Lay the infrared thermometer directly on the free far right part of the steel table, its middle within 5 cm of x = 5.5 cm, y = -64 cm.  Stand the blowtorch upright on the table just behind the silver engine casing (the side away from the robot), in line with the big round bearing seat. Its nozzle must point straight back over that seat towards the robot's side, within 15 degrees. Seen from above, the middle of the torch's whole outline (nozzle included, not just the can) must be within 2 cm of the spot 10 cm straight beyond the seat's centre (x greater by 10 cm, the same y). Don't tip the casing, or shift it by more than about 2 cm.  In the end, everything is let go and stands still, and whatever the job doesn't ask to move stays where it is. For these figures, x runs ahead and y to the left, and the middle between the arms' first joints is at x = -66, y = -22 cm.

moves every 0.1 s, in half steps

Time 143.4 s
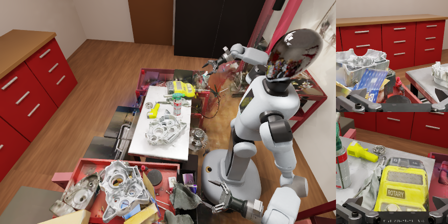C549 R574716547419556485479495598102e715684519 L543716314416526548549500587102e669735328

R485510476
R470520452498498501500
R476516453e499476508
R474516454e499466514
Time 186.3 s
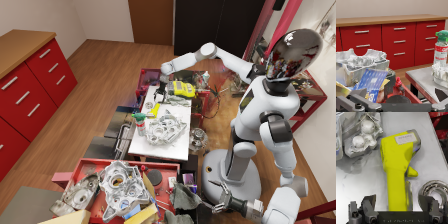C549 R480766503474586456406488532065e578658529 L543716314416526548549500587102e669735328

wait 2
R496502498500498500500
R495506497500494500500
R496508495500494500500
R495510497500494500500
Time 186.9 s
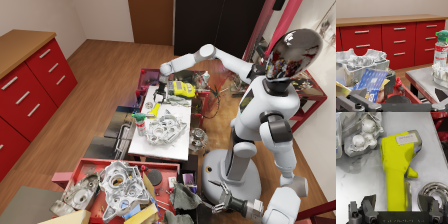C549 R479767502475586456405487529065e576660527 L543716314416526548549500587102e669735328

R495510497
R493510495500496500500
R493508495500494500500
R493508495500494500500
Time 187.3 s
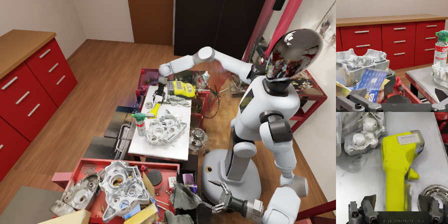C549 R478769501477586455404487525065e574663525 L543716314416526548549500587102e669735328

R495508497500494500500
R495508497
R495506497500496500500
R496506495
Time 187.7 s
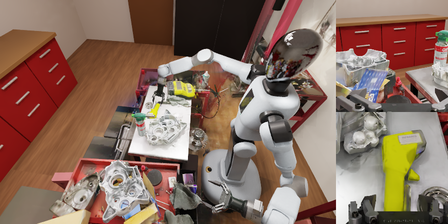C549 R477771501478586454403487522065e572666523 L543716314416526548549500587102e669735328

R496506495
R498508494
R499508493
R498508491
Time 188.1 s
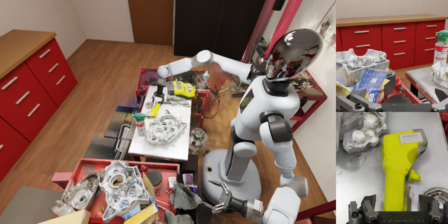C549 R477772500479586454403488522065e572667522 L543716314416526548549500587102e669735328

R496508493e491500487
R496508493e491500487
R499512498
R495506497
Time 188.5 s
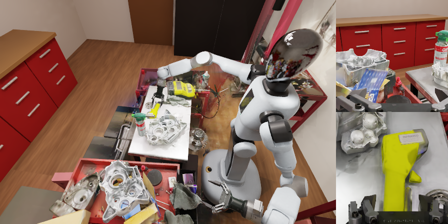C549 R476774499478586454403488522065e570668520 L543716314416526548549500587102e669735328

R498510494
R496510493
R496510493
R496508493
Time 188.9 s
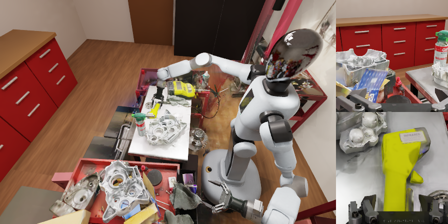C549 R476776498479586454403488522065e570669519 L543716314416526548549500587102e669735328

R496506493
R496502495
hold
hold
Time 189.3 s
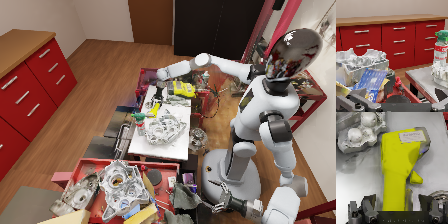C549 R475777498478586454403487522065e569670518 L543716314416526548549500587102e669735328

hold
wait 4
R500500500500500500460
R500500500500500500460
R500500500500500500460
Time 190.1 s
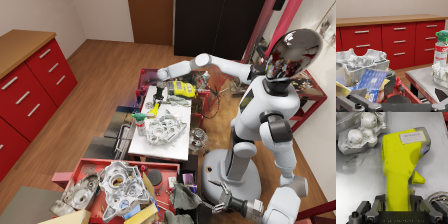C549 R475777497478586454403488522036e569670518 L543716314416526548549500587102e669735328

R500500500500500500465
R500500500500500500466
R500500500500500500466
hold
